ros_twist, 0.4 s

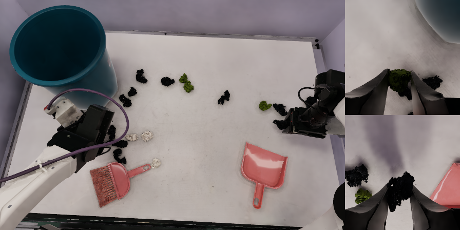R 375 -383 47, -3 -12 -99, -99 17 1, 28. L 320 289 69, 47 56 -68, 76 -65 -1, 31. Camera 147 2 763, 34 1 -94, 4 -100 1

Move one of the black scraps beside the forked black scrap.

right_twist: {linear: {x: 0.000, y: 0.000, z: 0.023}, angular: {x: 0.00, y: 0.00, z: 0.00}}
right_gripper: {position: 0.024}
left_twist: {linear: {x: -0.001, y: 0.001, z: 0.000}, angular: {x: 0.00, y: 0.00, z: 0.00}}
left_gripper: {position: 0.026}
